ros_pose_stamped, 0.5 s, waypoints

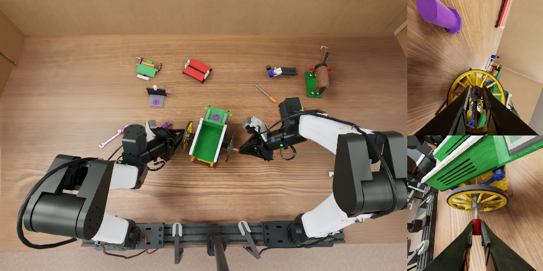R 255 -103 64, -11 79 -60, 82 -27 -50, 16. L 313 97 59, 56 -71 -44, 48 -15 86, 23. Camera 59 26 791, 32 0 -95, -2 -100 0
right_pose: {position: {x: 0.2552, y: -0.1031, z: 0.0637}, orientation: {x: -0.780, y: -0.439, z: -0.165, w: 0.414}}
right_gripper: {position: 0.0157}
left_pose: {position: {x: 0.3132, y: 0.0969, z: 0.0586}, orientation: {x: 0.753, y: 0.389, z: 0.100, w: 0.521}}
left_gripper: {position: 0.0226}

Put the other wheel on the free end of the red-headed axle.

right_pose: {position: {x: 0.2559, y: -0.1001, z: 0.0636}, orientation: {x: -0.780, y: -0.438, z: -0.165, w: 0.415}}
right_gripper: {position: 0.0000}
left_pose: {position: {x: 0.3133, y: 0.0970, z: 0.0586}, orientation: {x: 0.753, y: 0.389, z: 0.100, w: 0.521}}
left_gripper: {position: 0.0000}
